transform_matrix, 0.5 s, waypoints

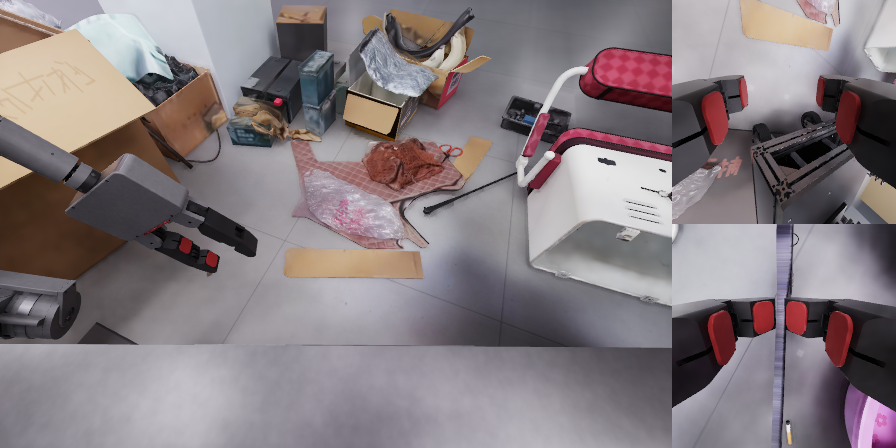R 206 -943 94, 3 -49 -87, -100 -7 1, 2. L 461 242 374, 0 -54 -84, 1 -84 54, 106. Base. Camera 139 0 969, 57 0 -82, 0 -100 0
right matrix: 0.065 -0.998 0.027 0.206 -0.868 -0.070 -0.492 -0.943 0.493 0.008 -0.870 0.094; gripper: 0.002
left matrix: 1.000 0.006 -0.001 0.461 0.005 -0.839 -0.544 0.242 -0.004 0.544 -0.839 0.374; gripper: 0.106
base: 0.000 0.000 0.000

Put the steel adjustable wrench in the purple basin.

right matrix: -0.007 -1.000 -0.008 0.174 -0.859 0.010 -0.512 -0.928 0.512 0.004 -0.859 0.164; gripper: 0.000
left matrix: 1.000 0.007 -0.001 0.461 0.005 -0.839 -0.544 0.242 -0.004 0.544 -0.839 0.374
